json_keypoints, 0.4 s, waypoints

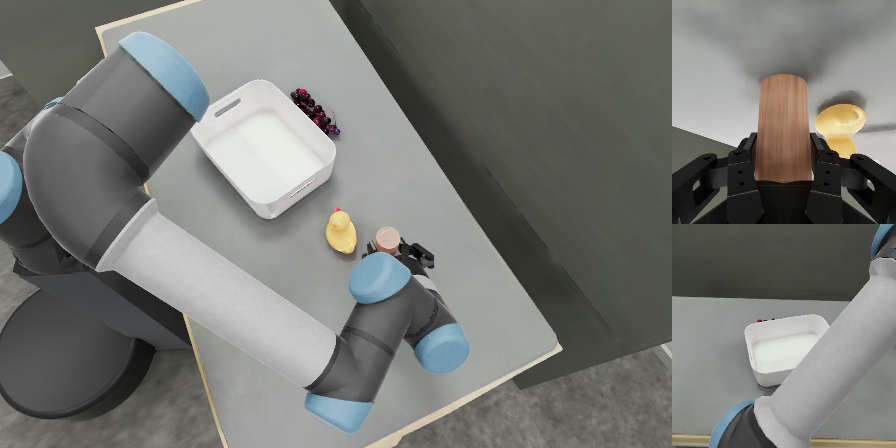R 668 -76 61, -13 81 -57, -99 -16 0, 42. Camera 545 -424 858, 3 45 -89, 100 -6 0
{"arm": {"points": [683.2, -173.8, 129.5, 698.9, -71.6, 61.1, 637.3, -81.3, 60.8]}}

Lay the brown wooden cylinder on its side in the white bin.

{"arm": {"points": [683.7, -174.5, 137.7, 679.6, -75.5, 69.1, 657.6, -78.9, 69.1]}}
